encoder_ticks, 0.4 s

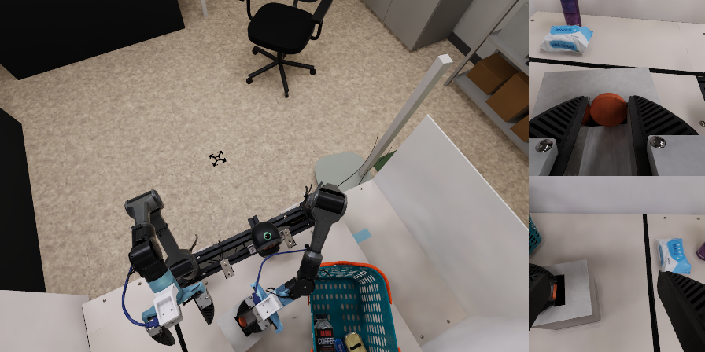R joints 1 41 -68 1 70 0, 210 -274 491, 78 4 -62, 4 -100 -1, 93. L joints -43 102 -64 -91 37 111, 255 -146 318, 8 -89 -44, -99 -10 2, 32. Camera 247 -72 1352, -38 18 -91, 43 90 0
2063,2512,1269,2056,2845,2051,93,1561,3203,1325,1018,2474,3308,32

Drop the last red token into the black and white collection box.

2063,2512,1269,2056,2845,2051,93,1555,3215,1309,996,2460,3327,25
